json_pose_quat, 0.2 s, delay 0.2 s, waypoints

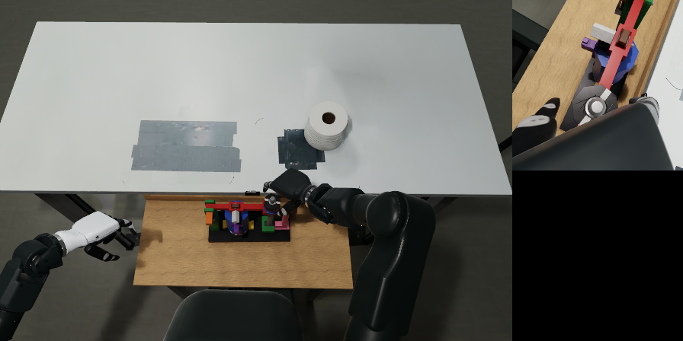R 469 -60 152, -17 50 -85, 90 43 7, 70, tips -15 66 196, -7 148 189, -19 101 133, -40 110 125, -61 122 120. L 324 311 175, -34 -70 -63, 90 -45 2, 63, tips 62 75 159, 54 169 157, 50 112 118, 72 114 107, 94 120 97. Camera 77 -37 1145, 44 2 -90, 5 -100 0
{"right": {"position": [0.469, -0.060, 0.152], "rotation": [0.215, -0.503, -0.819, -0.177], "gripper": 0.070, "thumb": [-0.015, 0.066, 0.196], "index": [-0.007, 0.148, 0.189], "middle": [-0.019, 0.101, 0.133], "ring": [-0.040, 0.110, 0.125], "little": [-0.061, 0.122, 0.120]}, "left": {"position": [0.324, 0.311, 0.175], "rotation": [0.233, 0.769, 0.472, -0.363], "gripper": 0.063, "thumb": [0.062, 0.075, 0.159], "index": [0.054, 0.169, 0.157], "middle": [0.050, 0.112, 0.118], "ring": [0.072, 0.114, 0.107], "little": [0.094, 0.120, 0.097]}}

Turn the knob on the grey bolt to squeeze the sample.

{"right": {"position": [0.469, -0.064, 0.152], "rotation": [0.216, -0.493, -0.824, -0.175], "gripper": 0.031, "thumb": [-0.016, 0.081, 0.195], "index": [-0.009, 0.138, 0.188]}, "left": {"rotation": [0.238, 0.766, 0.471, -0.366], "gripper": 0.065, "thumb": [0.062, 0.076, 0.159], "index": [0.054, 0.168, 0.157]}}
